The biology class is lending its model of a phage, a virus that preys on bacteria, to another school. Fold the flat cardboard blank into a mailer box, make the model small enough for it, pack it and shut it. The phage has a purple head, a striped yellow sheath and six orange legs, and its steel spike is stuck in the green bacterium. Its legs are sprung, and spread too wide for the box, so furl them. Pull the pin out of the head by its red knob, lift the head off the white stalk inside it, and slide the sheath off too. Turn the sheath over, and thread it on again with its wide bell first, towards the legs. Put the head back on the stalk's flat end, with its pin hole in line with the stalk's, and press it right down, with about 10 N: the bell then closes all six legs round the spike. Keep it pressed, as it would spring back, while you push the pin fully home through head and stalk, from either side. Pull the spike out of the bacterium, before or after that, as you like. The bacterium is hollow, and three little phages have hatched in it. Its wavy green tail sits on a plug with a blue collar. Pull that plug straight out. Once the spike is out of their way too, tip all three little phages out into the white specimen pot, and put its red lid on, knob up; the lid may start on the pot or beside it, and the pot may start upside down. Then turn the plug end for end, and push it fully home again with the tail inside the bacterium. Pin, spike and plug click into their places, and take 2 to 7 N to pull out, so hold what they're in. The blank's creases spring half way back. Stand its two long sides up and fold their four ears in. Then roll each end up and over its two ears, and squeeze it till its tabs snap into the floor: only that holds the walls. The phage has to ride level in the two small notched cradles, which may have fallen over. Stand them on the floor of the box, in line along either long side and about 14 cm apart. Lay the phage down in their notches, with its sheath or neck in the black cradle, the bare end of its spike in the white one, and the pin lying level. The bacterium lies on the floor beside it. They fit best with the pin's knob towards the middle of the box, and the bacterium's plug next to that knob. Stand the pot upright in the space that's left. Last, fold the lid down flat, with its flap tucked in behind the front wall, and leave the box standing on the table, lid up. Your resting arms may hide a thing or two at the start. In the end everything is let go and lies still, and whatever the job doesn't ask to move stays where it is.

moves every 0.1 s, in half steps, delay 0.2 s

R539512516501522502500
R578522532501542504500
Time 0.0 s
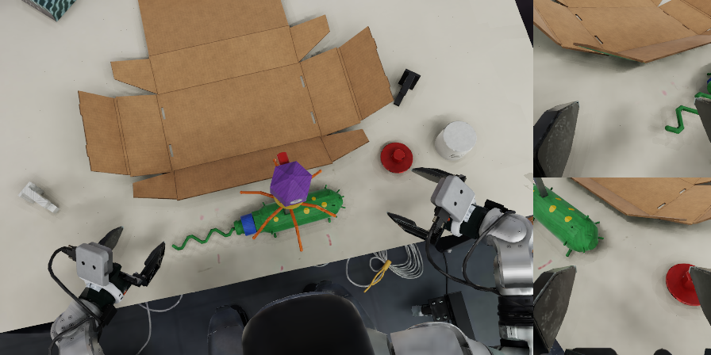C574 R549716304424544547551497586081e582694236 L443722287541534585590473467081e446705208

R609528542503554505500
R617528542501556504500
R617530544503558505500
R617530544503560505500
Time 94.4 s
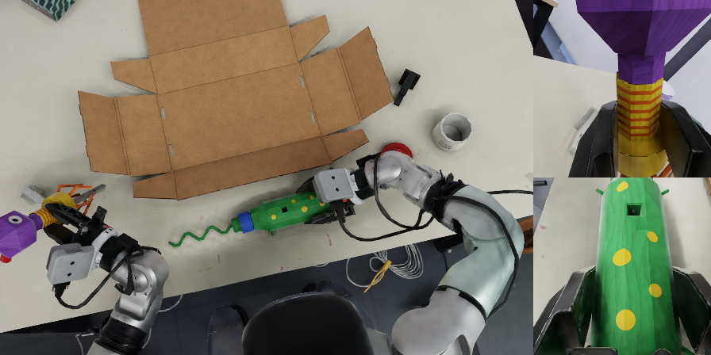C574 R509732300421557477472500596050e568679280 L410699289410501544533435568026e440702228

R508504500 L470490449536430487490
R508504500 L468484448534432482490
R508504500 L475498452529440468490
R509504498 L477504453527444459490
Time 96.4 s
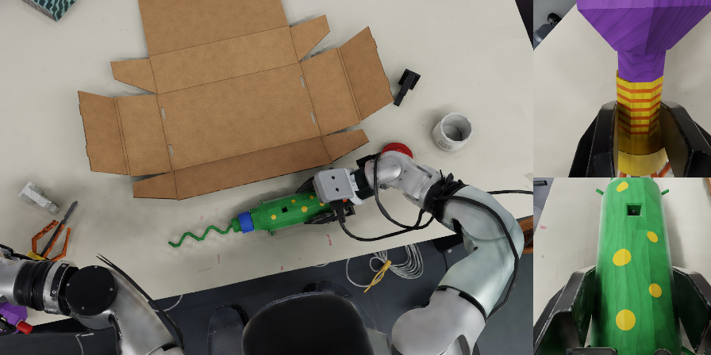C574 R509732300421557477472500596050e568679280 L399729269504600501411503545026e440680257

R509504498 L485498486490506508490
R509504498 L486498484490506508490
R509504498 L486496484489506510490
R508504500 L486496484489506510490
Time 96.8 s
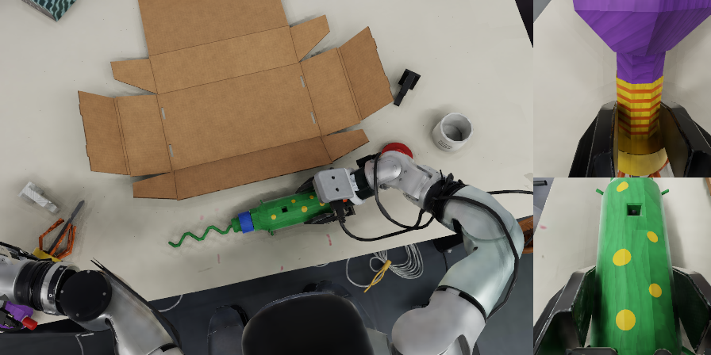C574 R509732300421557477472500596050e568679280 L399732270504600503411503545026e440680257

R508504500 L487496484489506510490
R508504500 L487496484488506507490
R509504498 L487496484488508507490
R509504498 L487496484488508507490
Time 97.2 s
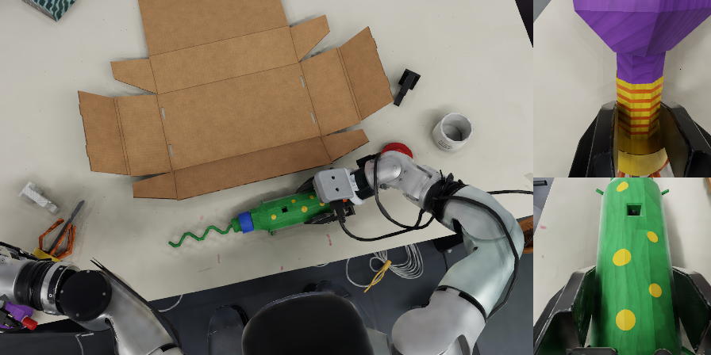C574 R509732300421557477472500596050e568679280 L399732270504600503411502545026e440680257

R509504498 L486496484489506510490
R508504500 L487498484490504508490
R508504500 L491498487493502504490
R508504500 L493498488
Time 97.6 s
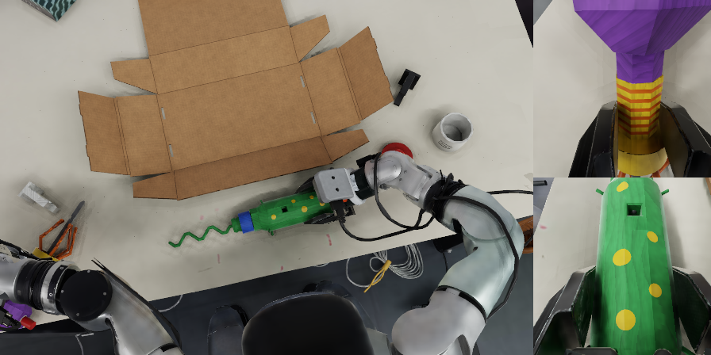C574 R509732300421557477472500596050e568679280 L399732270502600501412502548026e440680257

R509504498 L496498493
R509504498 L497498495
R509504498
R508504500
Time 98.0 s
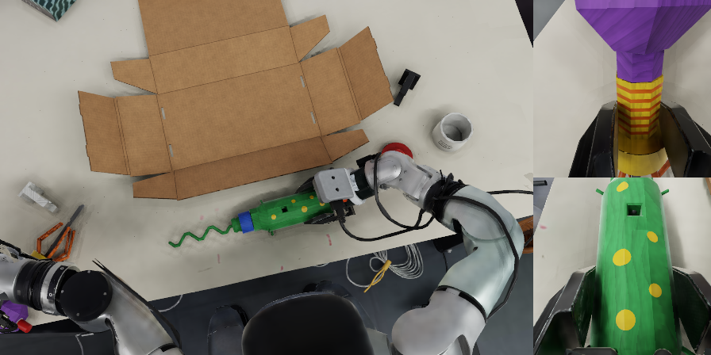C574 R509732300421557477472500596050e568679280 L398732269501600498413502549026e440680256

R508504500
R508504500
R509504498 L500502500
R509504498 L500506500
R509504498 L500506500500500500521
R508504500 L501506502500500500521
R508504500 L503504505500500500517
R508504500 L503502505
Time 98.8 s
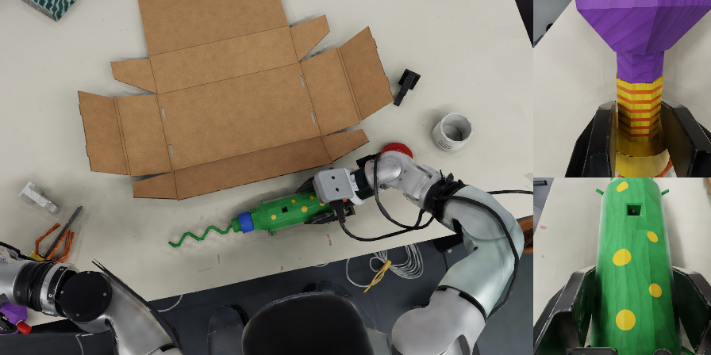C574 R509732300421557477472500596050e568679280 L397732268500600497412502548036e439680256

R509504498 L505502505
R509504498 L504502507
R509504498 L503500505
R508504500 L503476505
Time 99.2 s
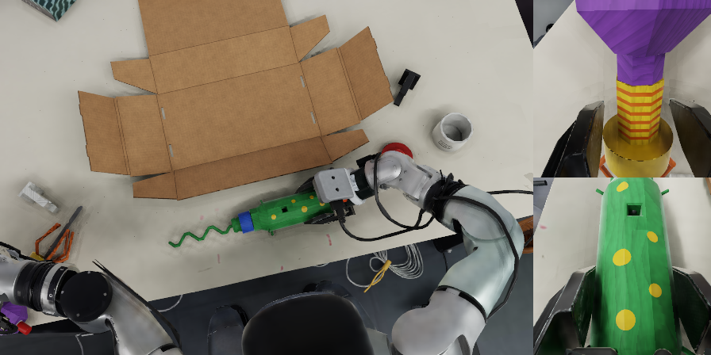C574 R509732300421557477472500596050e568679280 L397733268500600497412502547045e440680256

R508504500 L501450502
R508504500 L500420502502508507500
R509504498 L500406502502516515500
R509504498 L502418507501534535500e555454553
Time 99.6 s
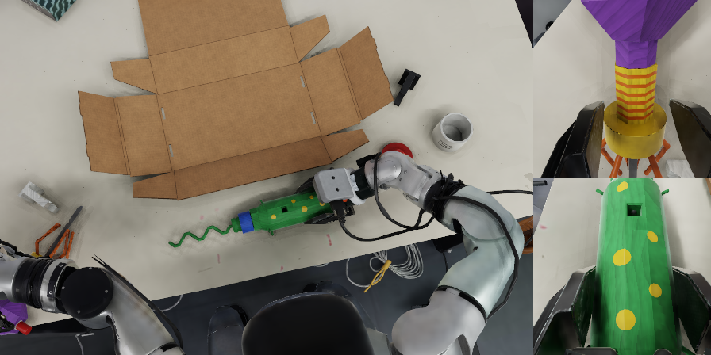C574 R509732300421557477472500596050e568679280 L397727269500600498412501548045e441678259

R509504498 L505436514500548549500e571472555
R508504500 L514452518498556557500
R508504500 L514456520497556559500
R508504500 L517450537500558564500
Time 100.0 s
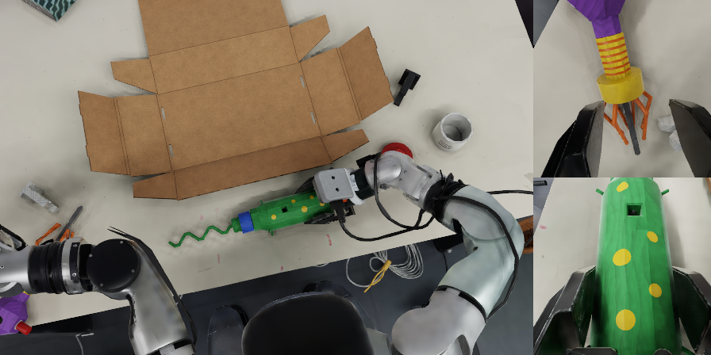C574 R509732300421557477472500596050e568679280 L399715273480598502427483566045e450673267

R509504498 L520448542500558564500
R509504498 L528446553504562565500
R509504498 L529442555506562566500
R508504500 L537444557509564562500
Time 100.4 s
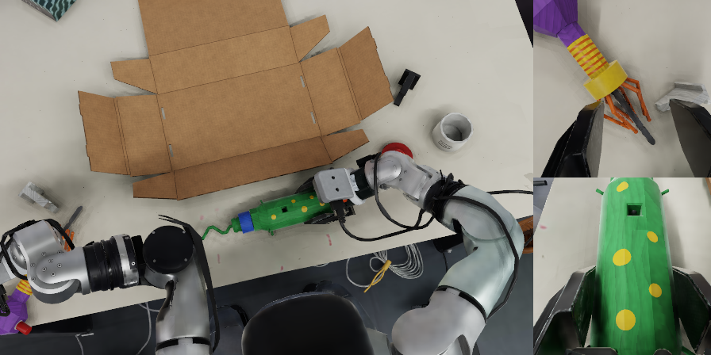C574 R509732300421557477472500596050e568679280 L403711277450586512463467587045e463681270

R508504500 L544444563511568561500
R508504500 L551450558514570559500
R509504498 L557450558517574556500
R509504498 L562448555524580552510
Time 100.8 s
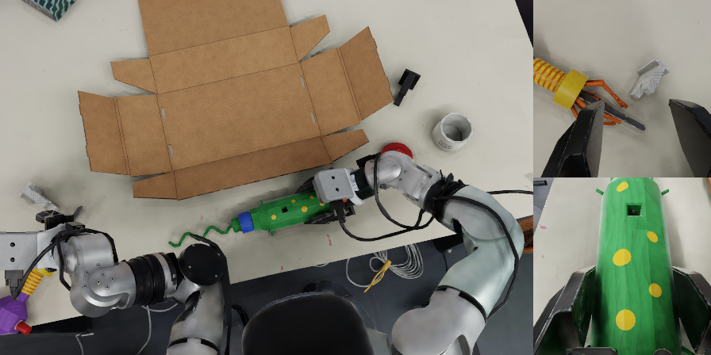C574 R509732300421557477472500596050e568679280 L408706284432566533509463593045e468696264

R509504498 L568454550527582548510
R508504500 L565468535530578543506
R508504500 L563474528533576541500
R508504500 L566478523531574539500e461518344
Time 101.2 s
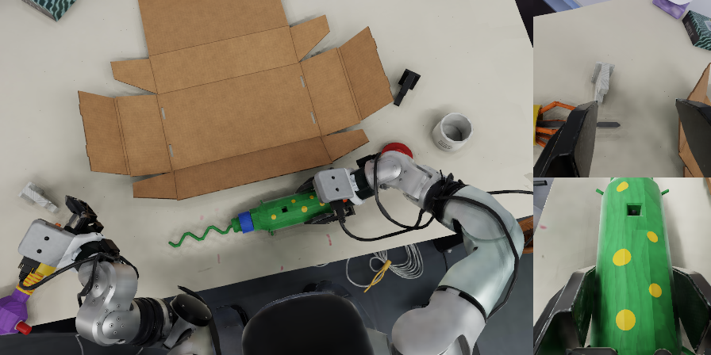C574 R509732300421557477472500596050e568679280 L415702291439542567558466574054e462710246

R509504498 L562476518531572541500e467496364
R509504498 L569478513527572542500
R509504498 L564486508522570543500
R508504500 L567490503516568543500
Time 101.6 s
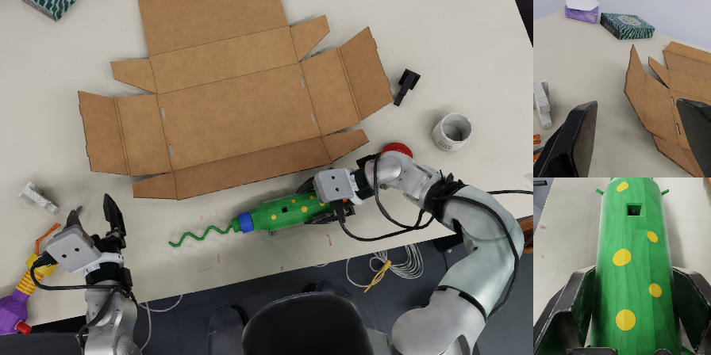C574 R509732300421557477472500596050e568679280 L428701295472521594591476533055e455714220

R508504500 L568496499513568547500
R509504498 L573502496507566547500
R509504498 L574508494500564549500
R508504500 L576512493493564550500
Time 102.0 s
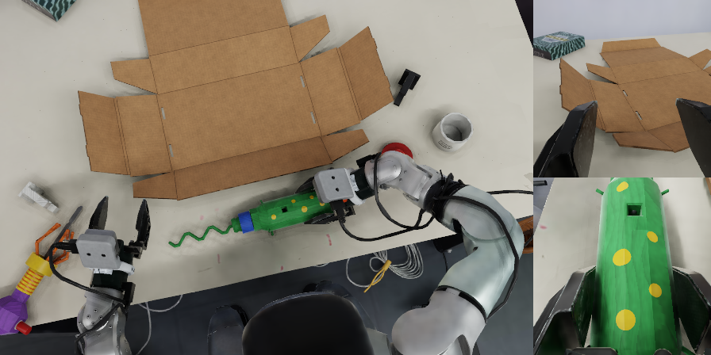C574 R509732300421557477472500596050e568679280 L442702297513511599599499487055e450709211

R508504500 L579516491489562551500
R509504498 L579518491482558553500
R509504498 L579520491476554554500
R508504500 L579522491468548554500
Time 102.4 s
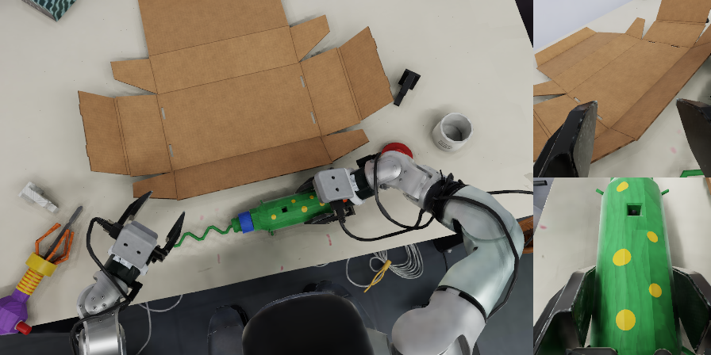C574 R509732300421557477472500596050e568679280 L458705297547526584582524447055e442703214

R508504500 L575526490461542554500
R508504500 L566532486453532556500
R509504498 L558540484446526557500
R509504498 L541540484442516557500
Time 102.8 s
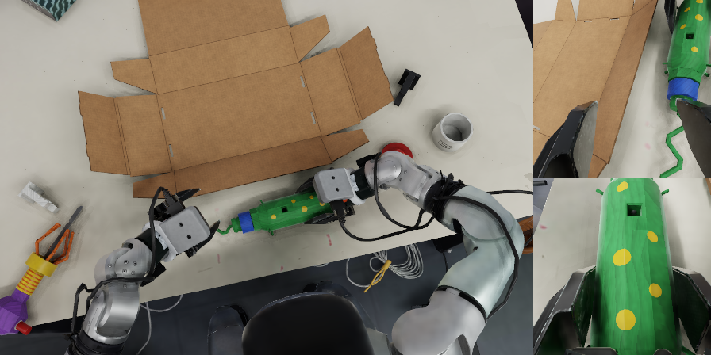C574 R509732300421557477472500596050e568679280 L474708296557558559549533420055e434693229

R509504498 L529548483437506560500
R508504500 L507542487444496552500
R508504500 L495528495457490541500
R508504500 L492514500470488528500
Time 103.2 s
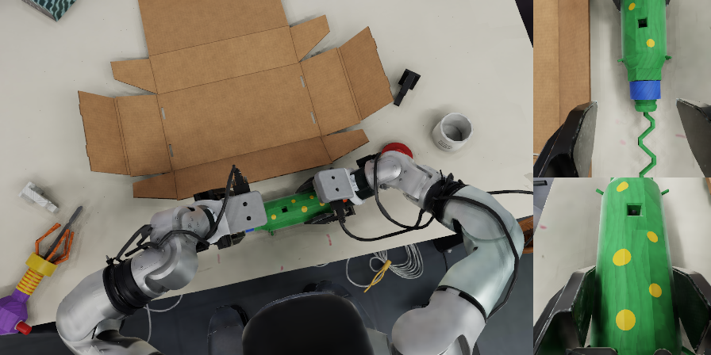C574 R509732300421557477472500596050e568679280 L484714294536589526525518405055e438681254

R509504498 L501504504479490519500
R509504498 L504496507487494511500
R509504498 L506492510493494504500
R508504500 L508488508
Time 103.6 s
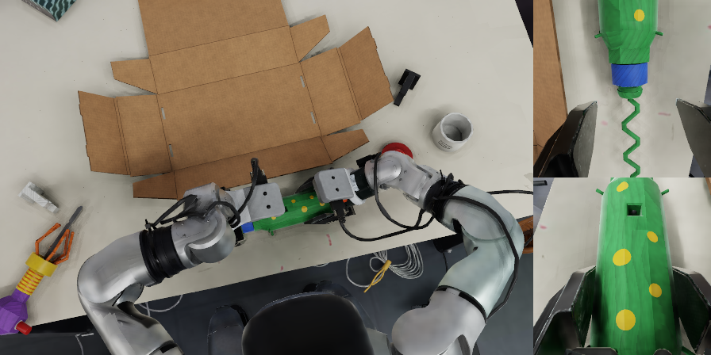C574 R509732300421557477472500596050e568679280 L483719292516598508527503404055e446674264

R508504500 L512484511
R509504498 L512482511506500493500
R509504498 L514482512506500493500
R509504498 L514482512506500493500
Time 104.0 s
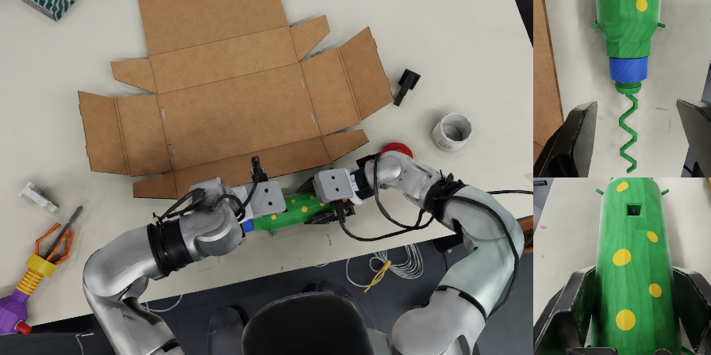C574 R509732300421557477472500596050e568679280 L482720292512599504529500404055e448672265

R508504500 L512484511506500493500
R508504500 L507490506
R508504500 L503494503
R509504498
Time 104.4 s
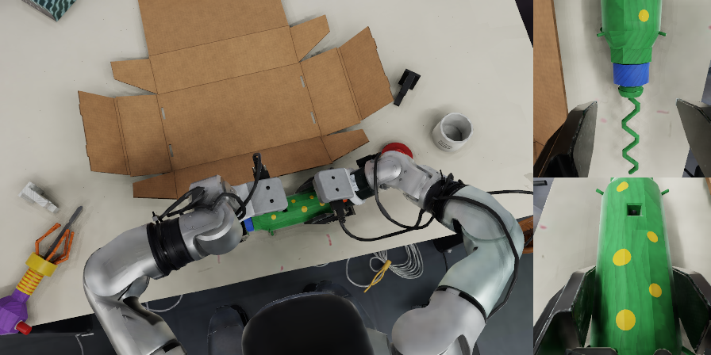C574 R509732300421557477472500596050e568679280 L483718293514599506529501404055e448672265

R509504498
R509504498
R508504500 L505530503500504500500
R508504500 L509560504500506500500
R508504500 L507558504
